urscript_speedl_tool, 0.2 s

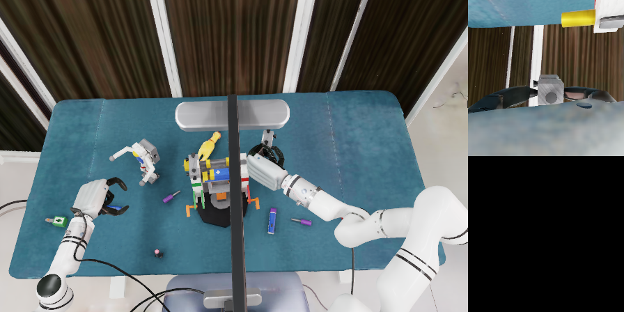R 86 896 529, 16 49 86, -99 6 15, 37, tips -10 96 123, -26 125 149, -24 69 86, -40 74 74, -55 78 62. L -310 976 418, 60 75 28, -16 -23 96, 43, tips -12 90 127, 3 128 151, 10 72 83, 28 75 80, 45 79 71. Camera 1238, -1 87 49, 100 1 0

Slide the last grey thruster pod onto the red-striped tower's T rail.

speedl(in_tool([0.128, -0.004, 0.043, -0.35, -0.37, -0.11]), a=5) # right
rq_move(255) # right
set_thumb([0.000, 0.000, 0.000]) # right
set_index([0.000, 0.000, 0.000]) # right
set_middle([0.000, 0.000, 0.000]) # right
set_ring([0.000, 0.000, 0.000]) # right
set_little([0.000, 0.000, 0.000]) # right
speedl(in_tool([0.010, -0.001, -0.003, -0.02, 0.04, 0.00]), a=5) # left
rq_move(134) # left
set_thumb([0.000, 0.000, 0.000]) # left
set_index([0.000, 0.000, 0.000]) # left
set_middle([0.000, 0.000, 0.000]) # left
set_ring([0.000, 0.000, 0.000]) # left
set_little([0.000, 0.000, 0.000]) # left
